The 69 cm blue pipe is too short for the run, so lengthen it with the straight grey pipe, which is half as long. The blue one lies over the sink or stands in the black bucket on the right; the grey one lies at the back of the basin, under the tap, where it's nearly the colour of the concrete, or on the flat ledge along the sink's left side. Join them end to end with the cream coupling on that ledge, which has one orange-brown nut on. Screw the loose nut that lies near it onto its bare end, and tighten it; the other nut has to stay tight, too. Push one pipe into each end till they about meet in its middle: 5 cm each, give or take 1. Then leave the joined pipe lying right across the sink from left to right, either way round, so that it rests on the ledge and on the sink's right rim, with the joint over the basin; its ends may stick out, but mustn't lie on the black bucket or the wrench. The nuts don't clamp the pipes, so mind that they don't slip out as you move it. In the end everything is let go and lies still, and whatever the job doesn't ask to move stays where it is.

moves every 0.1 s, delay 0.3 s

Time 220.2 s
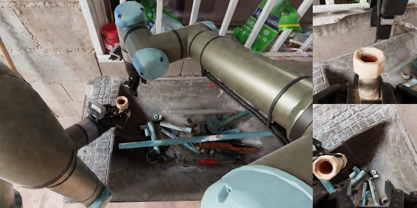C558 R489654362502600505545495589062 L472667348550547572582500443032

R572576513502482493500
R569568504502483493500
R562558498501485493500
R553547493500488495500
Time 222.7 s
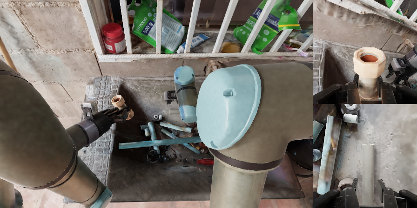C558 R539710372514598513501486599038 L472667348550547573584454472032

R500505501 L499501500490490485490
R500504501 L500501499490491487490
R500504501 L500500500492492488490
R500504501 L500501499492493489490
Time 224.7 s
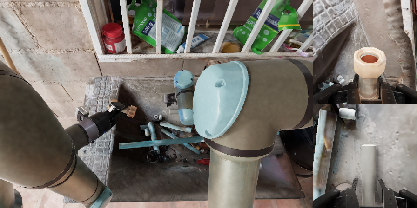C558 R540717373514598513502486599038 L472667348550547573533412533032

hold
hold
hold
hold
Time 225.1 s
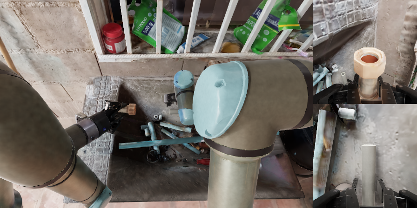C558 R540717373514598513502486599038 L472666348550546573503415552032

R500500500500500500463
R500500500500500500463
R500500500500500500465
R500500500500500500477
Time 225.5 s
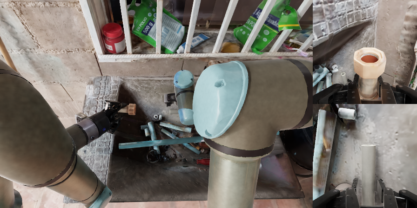C558 R540717373514598513502486599037 L472667348550546573503415552032

R500500500500500500477
R500500500500500500477
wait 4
R500496500
R500491500
R498488500
R495489501
R491493501
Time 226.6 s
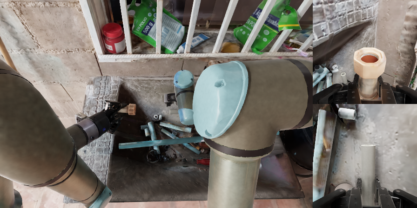C558 R540716373514598513501486599024 L472667348550547573503415552032

R489495501
R487496501
R487497501
R486497500
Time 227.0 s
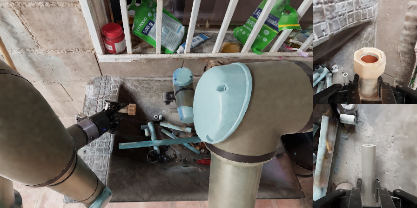C558 R538714373514598513502486599024 L472667348550547573503415552032

R488498500
R491499500
R492500500
R492500499
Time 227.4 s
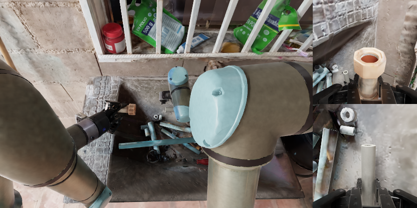C558 R533713373514598514502486599024 L472667348550547573503415552032

R491499499
R492497500
R492496500
R493492500
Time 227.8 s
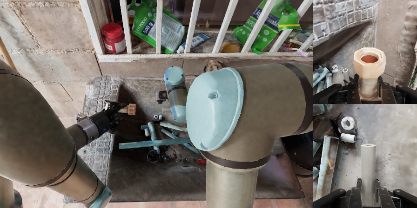C558 R530712373514598514502486599024 L472667348550547573503415552032

R495489500
R497486501
R498486501
R498489501
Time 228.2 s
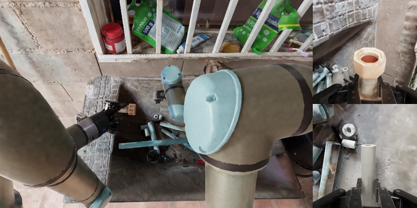C558 R528711373514598513502487599024 L472667348550547573503415552032

R499494500
R499498500
hold
hold
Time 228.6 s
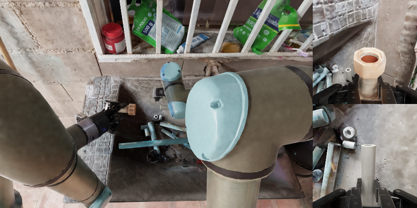C558 R527707373514598513502486599024 L472667348550547573503415552032

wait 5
R492487494
R472455478
R450418455500499501490
R441397434
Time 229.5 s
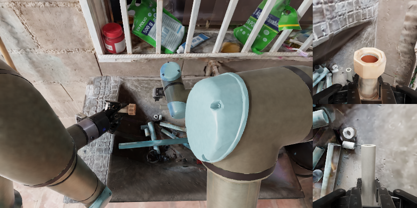C558 R526706373514598513502486599024 L472667348550547573503415552032

R450403427500498501490
R468432443
R487469472
R497494493
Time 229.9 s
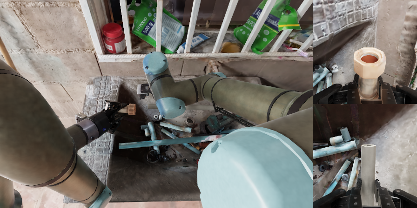C558 R510678356513598513501486599024 L472667348550547573503415552032

hold
hold
hold
R496502503500496499490
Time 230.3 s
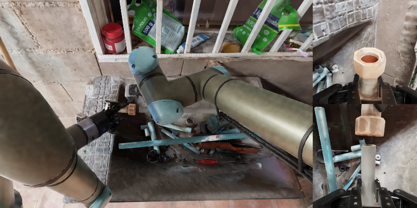C558 R504666345513598514500486599024 L472667348550547573503415552032

R492502507500492498490
R489502509501489497490
R488501506501493498490
R488500502
R489499501
R491500500
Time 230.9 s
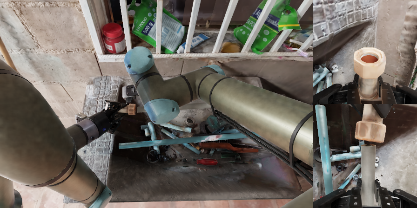C558 R502667347514598515491486599024 L472667348550547573503415552032

R492501500
R492502499
R492501500
R494501500
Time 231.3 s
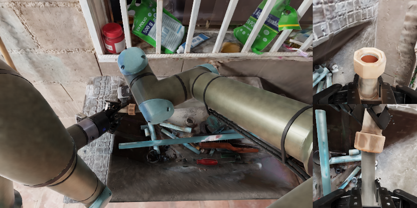C558 R498667348514598516489486598024 L472667348550547573503415552032

R495500500
R495500500
R494500500
R496500501
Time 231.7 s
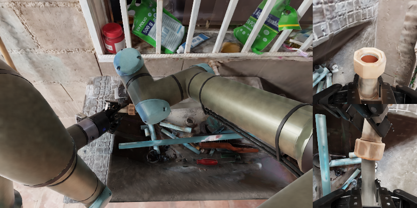C558 R496667348514598516489486598024 L472667348550547573503415552032

R497500501
R497500502
R498500501
R498499501494500499490
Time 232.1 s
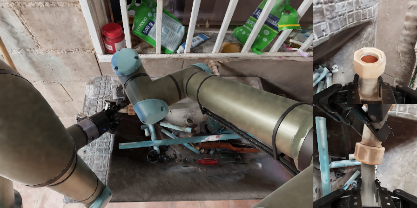C558 R494667348514598516489486598024 L472667348550547573503415552032

R498499501488500499490
R498499502487500499490
R498500501487501499490
R498499501485502499490
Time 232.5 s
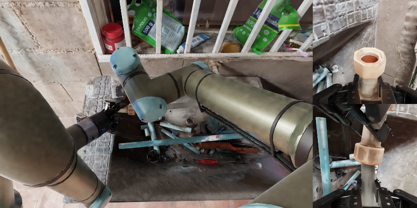C558 R494667348515598512489490599024 L471667348550547573503415552032

R497499499483503499490
R497499498484504500490
R497499497487505499490
R497500497489505500490
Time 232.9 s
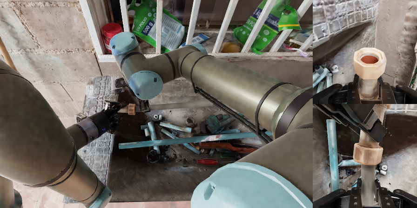C558 R494667348517598493491509599024 L471667348550547573503415552032

R499500497491504500490
R499500497491504500490
R499499497491504500490
R499499498493503500490
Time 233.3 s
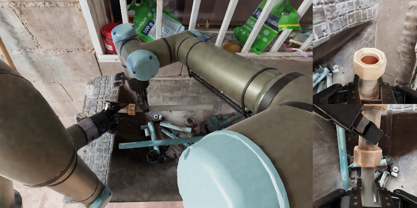C558 R493667347517596476496525597024 L471667347550547573504415552032

R500500499497502500490
hold
hold
hold
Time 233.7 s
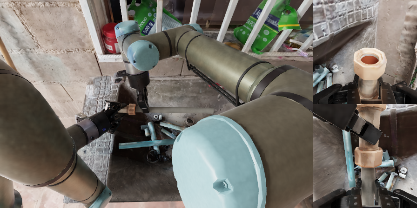C558 R493666346516593466500534594024 L472667348550547573503415552032

hold
R499500500504501500490
R498500499508502500490
R496499499511503500490
R495499499511502500490
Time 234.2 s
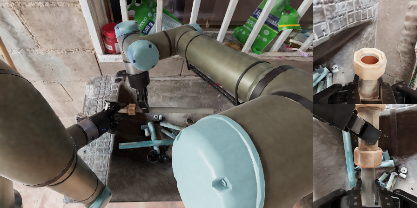C558 R493667346516593466501534594024 L472667348550547573503415552032

R495498499509501499490
R496498500508501499490
R496498500506501499490
R496499500506500500490
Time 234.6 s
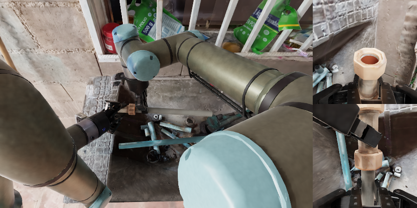C558 R492667346515596477504522597024 L472667348550547573503415552032

R496499500505500500490
R497499501505500500490
R497499501504500500490
R497499501504500500490
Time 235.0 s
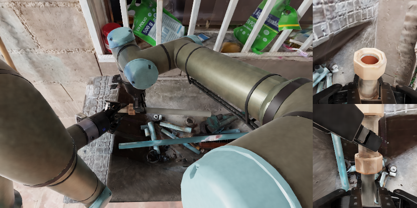C558 R490667346516598485504514599024 L472667348550547573503415552032

R497499500503500500490
R497498500504500500490
R497499500505500500490
R497499500506500500490
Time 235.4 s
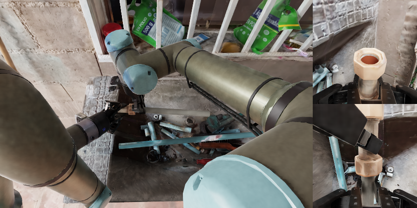C558 R489667346516598490504510599024 L472667348550547573503415552032

R497499500506500500490
R497498501506500500490
R497498501506500500490
R497498501505500500490
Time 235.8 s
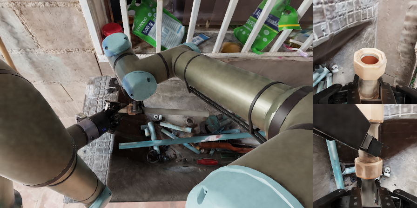C558 R488667346517599496504504600024 L472667348550547573503415552032

R498499500
hold
hold
hold
